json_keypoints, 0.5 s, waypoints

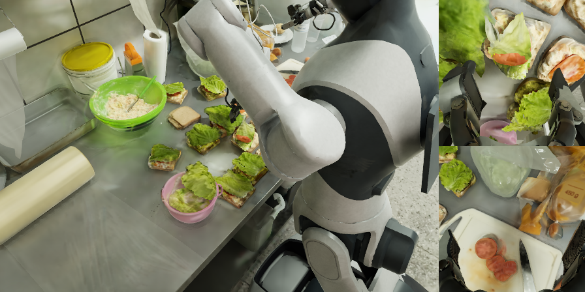R 460 -446 252, 78 32 -53, 37 -93 -1, 121. L 317 -42 95, 1 -4 -100, -94 -35 1, 78. Camera -176 673 872, 46 -53 -72, -76 -65 -1
{"right": {"points": [365.8, -483.7, 316.4, 433.9, -380.2, 253.2, 485.8, -510.9, 251.6]}, "left": {"points": [316.4, -37.3, 215.1, 271.7, -59.1, 95.5, 362.9, -24.6, 94.9]}}

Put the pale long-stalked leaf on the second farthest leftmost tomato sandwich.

{"left": {"points": [305.9, -6.9, 299.9, 262.9, -63.1, 186.0, 374.9, -20.6, 185.7]}}
